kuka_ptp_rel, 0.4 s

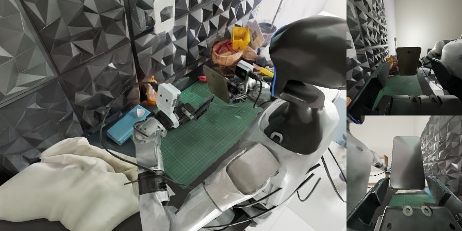R joints -14 -45 29 2 70 -25 75, 211 -67 171, 2 92 39, 100 -1 -2, 77. L joints -25 63 -13 -23 -78 6 -55, 216 40 258, -2 -97 26, -100 3 1, 81. Camera -38 367 663, 45 -43 -78, -69 -73 0

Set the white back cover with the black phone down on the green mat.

R: PTP_REL {A1 1.11, A2 -4.85, A3 -0.52, A4 0.71, A5 -2.32, A6 0.53, A7 0.91}
R: GRIP(63.6)
L: PTP_REL {A1 -3.91, A2 5.13, A3 -1.22, A4 -2.48, A5 1.78, A6 6.12, A7 2.13}
L: GRIP(82.2)
